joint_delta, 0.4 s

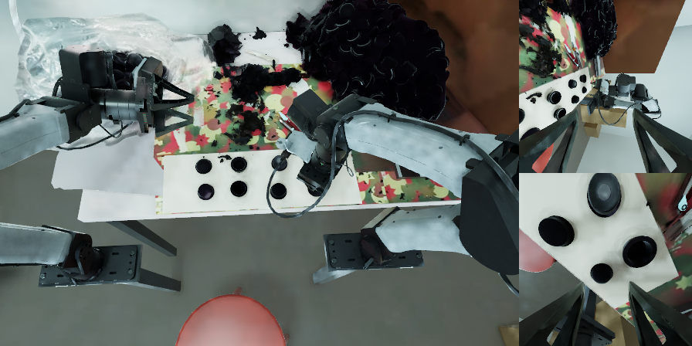R joints 35 76 42 -56 1 -19, 164 -201 55, 2 -1 -100, 81 -59 2, 60. L joints -16 82 43 2 68 -53, 264 73 199, 3 -97 -22, -3 -22 97, 75. Camera -103 -55 719, 39 -2 -92, -5 -100 0

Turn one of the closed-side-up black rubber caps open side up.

R501504502486495496499 L499502497506518496499
